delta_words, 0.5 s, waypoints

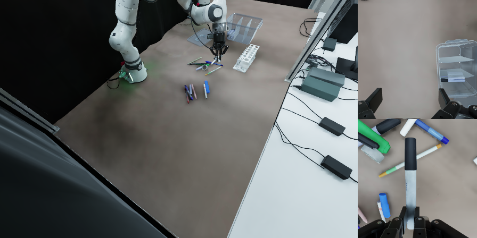R 243 734 989, 5 87 -50, 100 0 10, 15. L 670 384 1560, 3 100 6, -61 7 -79, 88. Camera 862, -5 83 55, 100 6 0

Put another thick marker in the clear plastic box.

R right 57 up 90 away 147 tipaway 17 cw 10 tipright 13 close 15
